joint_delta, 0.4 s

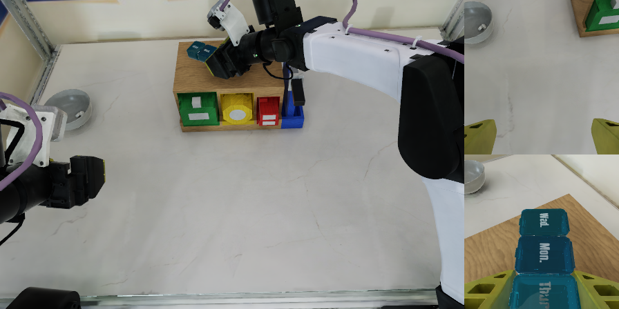R joints 30 130 107 -12 -25 -15, 508 67 155, 43 74 -51, 86 -51 -1, 39. L joints -6 37 44 -52 0 1, 216 281 201, 70 -7 -71, -11 -99 -1, 69. Camera -41 14 619, 54 4 -84, -1 -100 -5

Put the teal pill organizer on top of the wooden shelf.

R501511479545499505461 L500500500500500500501
